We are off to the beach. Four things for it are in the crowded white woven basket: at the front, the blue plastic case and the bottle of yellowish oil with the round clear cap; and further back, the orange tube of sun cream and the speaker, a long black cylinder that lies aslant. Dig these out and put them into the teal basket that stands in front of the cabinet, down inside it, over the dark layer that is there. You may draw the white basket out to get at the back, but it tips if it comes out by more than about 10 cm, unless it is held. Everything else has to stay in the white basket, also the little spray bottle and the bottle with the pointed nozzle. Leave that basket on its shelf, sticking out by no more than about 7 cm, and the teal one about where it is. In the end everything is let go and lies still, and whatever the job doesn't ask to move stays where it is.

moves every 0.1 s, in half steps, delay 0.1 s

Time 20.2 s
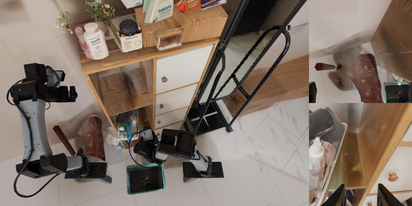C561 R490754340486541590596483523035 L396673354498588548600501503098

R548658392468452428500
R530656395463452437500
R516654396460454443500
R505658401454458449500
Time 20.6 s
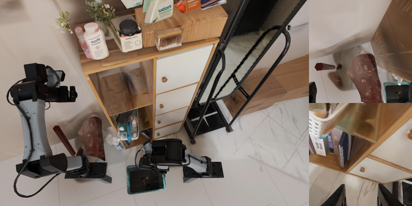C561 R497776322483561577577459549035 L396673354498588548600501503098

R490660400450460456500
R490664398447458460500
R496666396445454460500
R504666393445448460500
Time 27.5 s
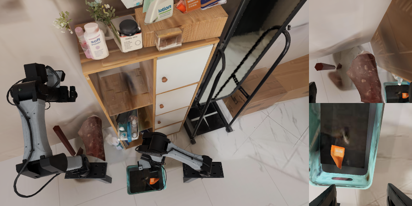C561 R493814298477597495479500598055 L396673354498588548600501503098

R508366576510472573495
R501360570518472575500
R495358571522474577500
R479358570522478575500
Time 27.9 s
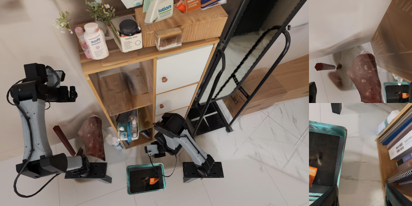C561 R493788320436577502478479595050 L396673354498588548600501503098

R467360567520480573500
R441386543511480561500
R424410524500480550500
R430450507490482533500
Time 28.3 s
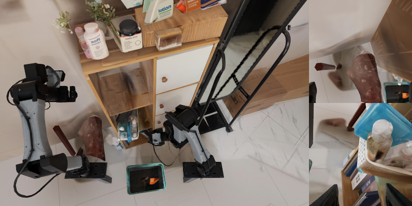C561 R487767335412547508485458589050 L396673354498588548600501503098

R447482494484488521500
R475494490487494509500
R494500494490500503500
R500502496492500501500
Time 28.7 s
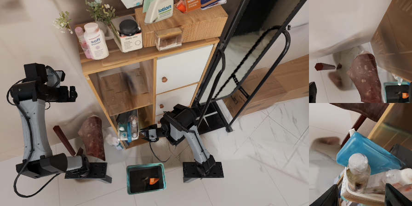C561 R479761337407536505487456589050 L396673354498588548600501503098

R500502496494500500500
R500502496
R500502496
R500502496
R500502496
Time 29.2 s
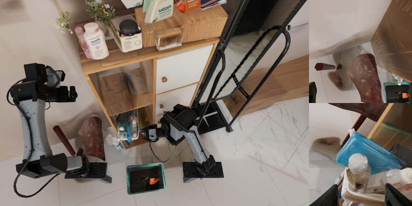C561 R479761337407536505488457589050 L396673354498588548600501503098

R500502496
R500502496
R500502496
R500502496
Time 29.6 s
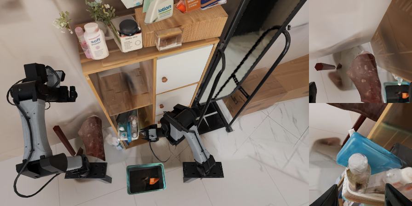C561 R479761337407536505488458590050 L396673354498588548600501503098

R500502496
R500502496
R500502496
R484518495498498498500
R467532494496500496500
R450540496
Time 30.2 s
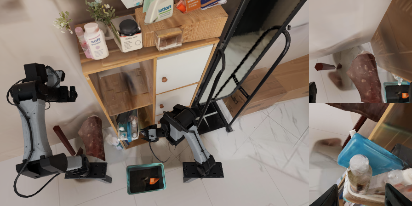C561 R478762336407536503487459590050 L396673354498588548600501503098

R444540502498502496500
R451534510
R459530511498504496500
R479526510498506494500
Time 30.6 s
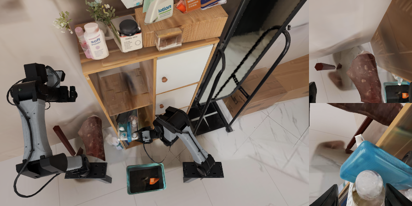C561 R468766335407536500484460590050 L396673354498588548600501503098

R490522507498506494500
R500518506498506494460
R500518506498506494460
R508524493493502492468
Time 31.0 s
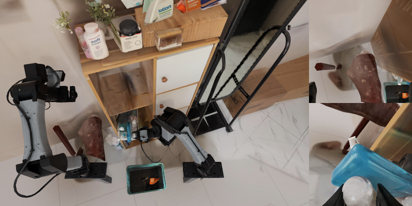C561 R466766337406535502486458590033 L396673354498588548600501503098

R508522493495502492468
R508522493495502492468
R506510498498502496490
R504496502502500498490
R504498502
R504498502
R504498502
R504498502
R504498502
R504498502
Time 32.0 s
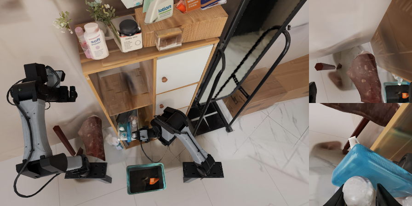C561 R466766337406535502486459590032 L396673354498588548600501503098

R504498502
R504498500
hold
hold
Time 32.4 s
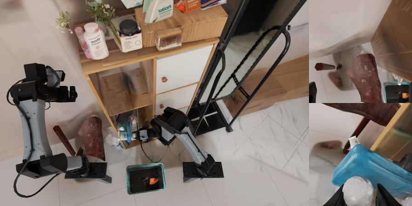C561 R466766337407536501486459590032 L396673354498588548600501503098

hold
hold
hold
hold
hold
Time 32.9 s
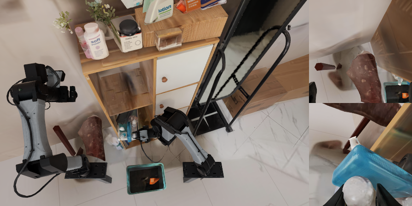C561 R466766337407536501485458590032 L396673354498588548600501503098

hold
R502484494
R503466488498500498490
R505438484
R505418482
R500406480
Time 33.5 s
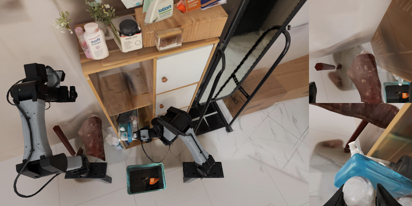C561 R468760335408539501485460590032 L396673354498588548600501503098

R499400482
R511410461
R527420440502502506490
R547466408500504496490
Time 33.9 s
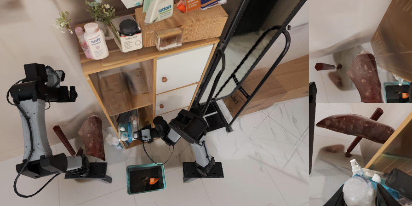C561 R471745328407538500484460590032 L396673354498588548600501503098

R558500393501504490490
R547558406501508464490
R533594429501514440490
R524624450506518423490
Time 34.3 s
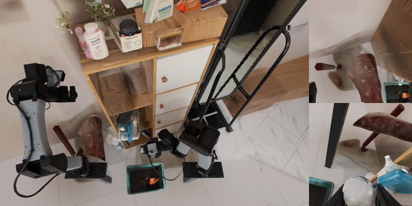C561 R482750307415552495474467591032 L396673354498588548600501503098

R521632462512522421490
R503636482516524425490
R497642490518526424490
R486648503519528436490
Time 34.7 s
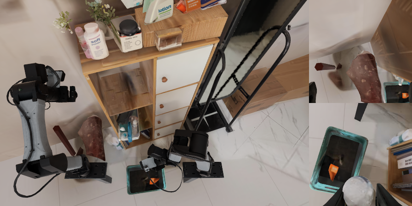C561 R491775294453588496462484591032 L396673354498588548600501503098

R477652512522526448490
R477658512521524462490
R484662505520520470490
R492664499516518477490
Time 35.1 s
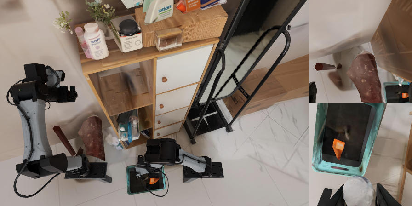C561 R491801292483598505465489593032 L396673354498588548600501503098

R496662494517516481490
R498646494515514487490
R498628494513512489490
R498596498512510493490
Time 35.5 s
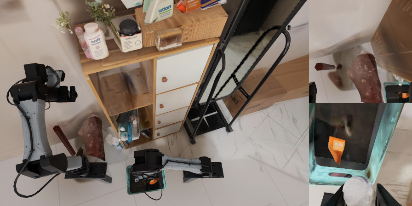C561 R491826289496599510469489594032 L396673354498588548600501503098

R498574500512510497490
R482534503508506503490
R468508506505506508490
R473500508504504506490
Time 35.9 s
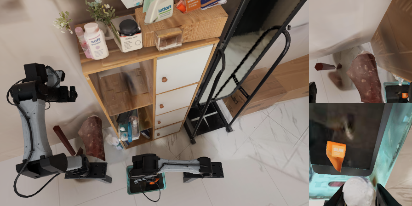C561 R491835288498599512471488595032 L396673354498588548600501503098

R475502508504504506490
R475502508504502506490
R475502508505502508490
R474502506504502506490
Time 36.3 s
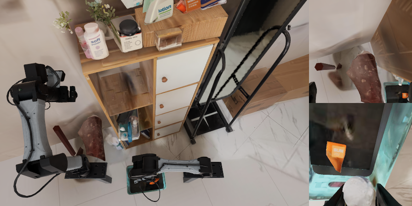C561 R490835288498599512471488595032 L396673354498588548600501503098

R476502506504502506490
R475502508504502506490
R477502508504502506490
R477502508504502506490
R476502506504502506490
R476502506504502506490
R477502508504502506490
R477502508504502506490
R477502508504502506490
R502528506508502493490
R531556506509502481490
R537584511512506475490
R547602512516506471490
R531600514516506477490
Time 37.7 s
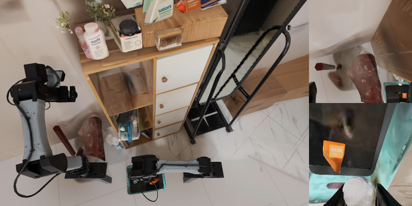C561 R492842289508599514472489595032 L396673354498588548600501503098

R513592515517504483490
R505580514513504489490
R507574512512502493490
R515564509510502495490
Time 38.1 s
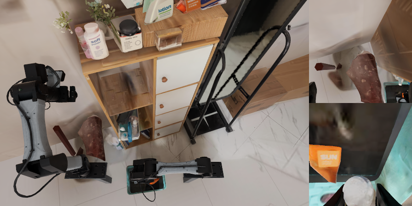C561 R493856290519596518473487595032 L396673354498588548600501503098

R519558507508500497490
R520540504508500497490
R520526504506498498490
R502510504504500500521
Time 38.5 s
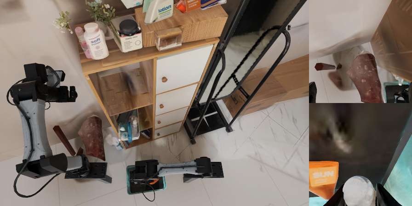C561 R494862291519596519474486595032 L396673354498588548600501503098

R484500503502500504521
R486500503502500504517
R488502503
R488502505
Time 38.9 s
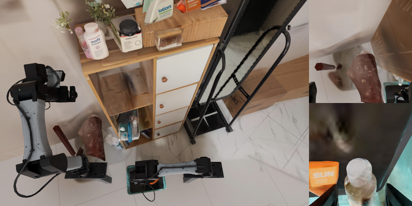C561 R494862291520596520474486595051 L396673354498588548600501503098

R488502505
R488502503
R488502503
R488502503
R488502503
R488502503
R488502503
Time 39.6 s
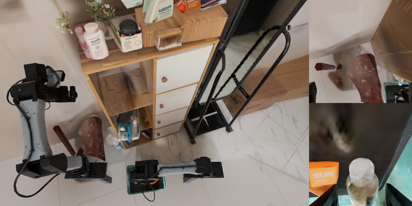C561 R493862291519596520474486595051 L396673354498588548600501503098

R494502504
R498502504
R502502504
R502502502
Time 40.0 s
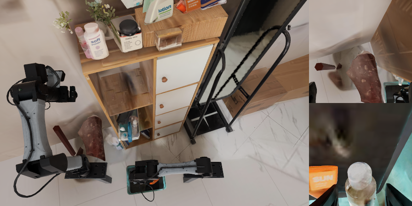C561 R492862291518596520474485595051 L396673354498588548600501503098

hold
hold
R502502504
R502502504
R502502502
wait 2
R492478495500500502500
R481452487500500504500
R478426478495498512500
R468412470490496525500
R465384485496512532500
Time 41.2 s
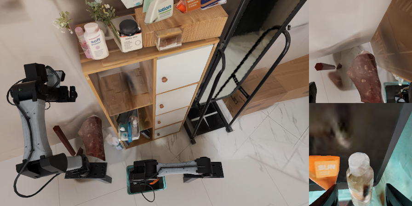C561 R491855290514597520474484595051 L396673354498588548600501503098

R474366498504528532500
R469352514514554529500
R460346527522574526500
R449344542527586532500
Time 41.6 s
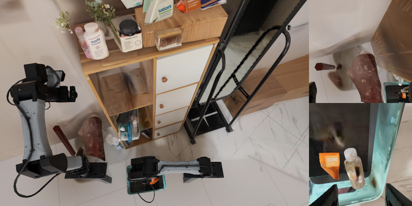C561 R485834290502598522491478597051 L396673354498588548600501503098

R448342554529592538500
R455344564532592546500
R461346569534590550500
R470350579534586554500
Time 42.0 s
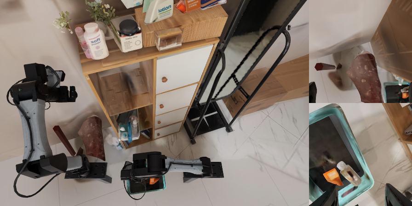C561 R474808296495593535536469588051 L396673354498588548600501503098

R476352586534582556500
R487360589530578556495
R493364589528576554495
R487366587524572554500
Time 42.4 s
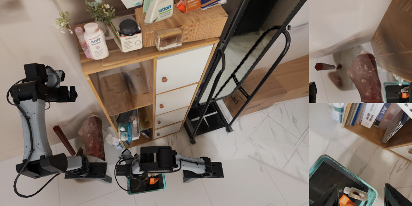C561 R467784307486584552575474561048 L396673354498588548600501503098

R479364588522570556500
R482372582520564555500
R480378578518560553500
R483398563515548543500
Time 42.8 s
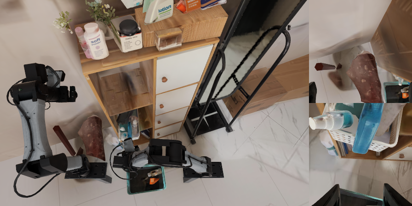C561 R465766318486575564594491531047 L396673354498588548600501503098

R486416553513540537500
R496460530509524519500
R505494512505512508500
R506502506
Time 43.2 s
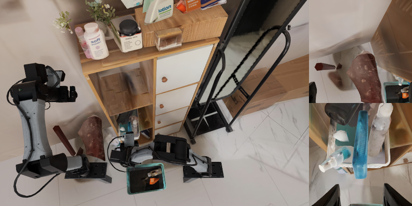C561 R463756324486570570599504515047 L396673354498588548600501503098

R506502506
R506502506
R506502506
R506502506
R506502506
R506502506
R506502504
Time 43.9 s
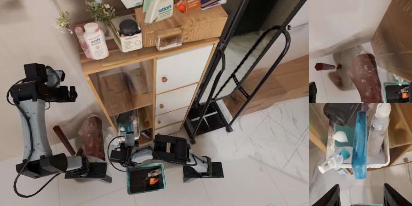C561 R463756324487570570599505514047 L396673354498588548600501503098

R506504504
R506504502
R506504502
R506504502
R506504502
R501520514494500494500
R496536526485500491500
R493548541477502490500
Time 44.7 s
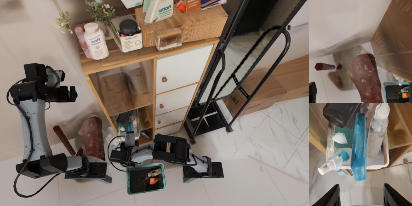C561 R463756326487570570599505512047 L396673354498588548600501503098

R491554545473500488500
R489554543471498488500
R487552541471496488500
R486548533473496490500
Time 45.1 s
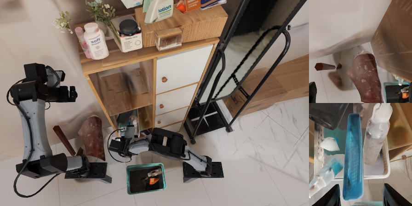C561 R463762334494578563600502507047 L396673354498588548600501503098

R488544525477496492500
R489532511483494493500
R492524501488494495500
R494518494492494497460
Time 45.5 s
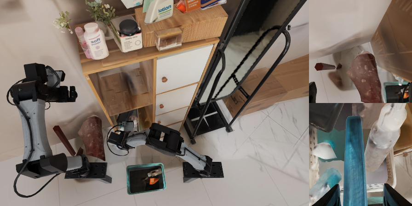C561 R462766339496583556600501506047 L396673354498588548600501503098

R494516496494494496460
R496516498494494496475
R500516498494494496482
R500516498494494496482
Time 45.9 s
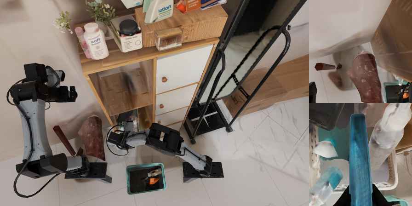C561 R461766339496583555600501506019 L396673354498588548600501503098

R500516498494496496482
R498506496498496498490
R498494496500498500490
R498496496
R498496498
R498496498
R498496498
R498496498
R498496498
R498496498
R498496498
R498496498
R498496500
R498496500
R498496500
R498496500
R500474494510500505490
R501452490523500508490
R508422479535500511490
R510402471545498515490
R529418436537492513490
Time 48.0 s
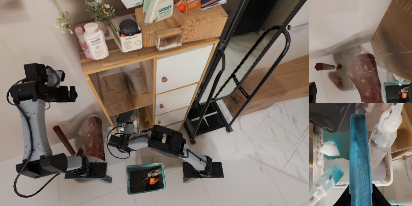C561 R462760336492578562600502509019 L396673354498588548600501503098

R553442404529484510490
R571478376518476501490
R574498364510472497490
R561560375498454480490
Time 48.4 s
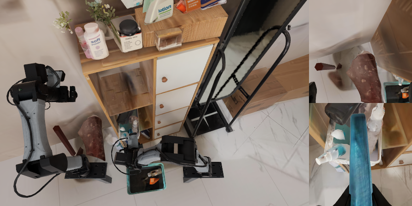C561 R470753318482569570597502523019 L396673354498588548600501503098

R547616386487438467490
R540656415485426455490
R543684433484416445490
R543692459486412447490
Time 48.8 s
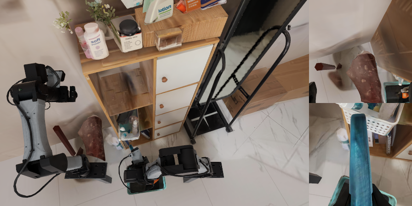C561 R473767301467574559586498551019 L396673354498588548600501503098

R538690475484410451490
R531690486485408461490
R527688490486408471490
R529686480487404483490
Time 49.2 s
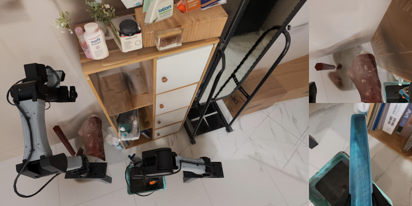C561 R475796299458582538558492581019 L396673354498588548600501503098

R522682470484400495490
R521660466484406503490
R523640462485412509490
R517598459485428513490
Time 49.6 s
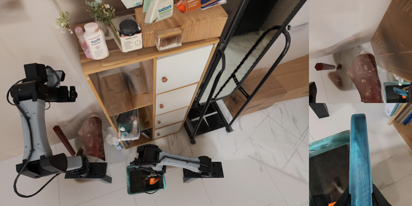C561 R477824300448584515521496598019 L396673354498588548600501503098

R511568459485442515490
R497526466489462513490
R488500475493478511490
R491492481494486506490
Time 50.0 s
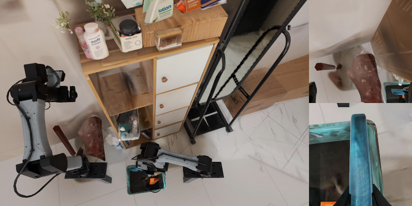C561 R478834297442581499498500600019 L396673354498588548600501503098

R495494484494490504490
R495494486494492504490
R495494488494494504490
R495494488494494504490
